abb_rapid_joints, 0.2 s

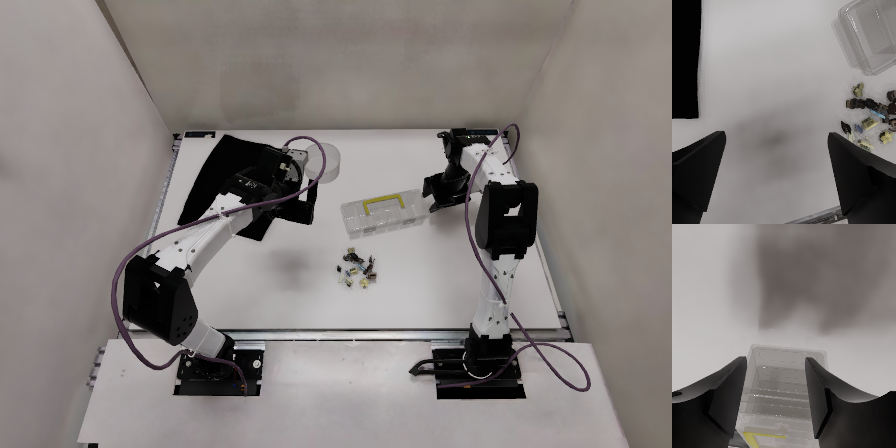R joints 2 128 106 -63 -1 78, 447 -249 45, 9 2 -100, -97 -24 -10, 46. L joints -25 87 75 -41 -1 -10, 336 138 166, 55 -24 -80, -29 -95 8, 86. Camera -183 23 954, 52 1 -85, 0 -100 -1
T_ROB_R: MoveAbsJ [2.3,128.4,106.3,-63.0,-1.5,78.5], vmax, fine, tool0;
T_ROB_R: g_MoveTo 45.6;
T_ROB_L: MoveAbsJ [-25.3,87.3,74.5,-41.1,-1.3,-10.3], vmax, fine, tool0;
T_ROB_L: g_MoveTo 86.2;

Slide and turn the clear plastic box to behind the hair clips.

T_ROB_R: MoveAbsJ [4.6,127.8,104.2,-60.0,-0.7,80.7], vmax, fine, tool0;
T_ROB_R: g_MoveTo 45.9;
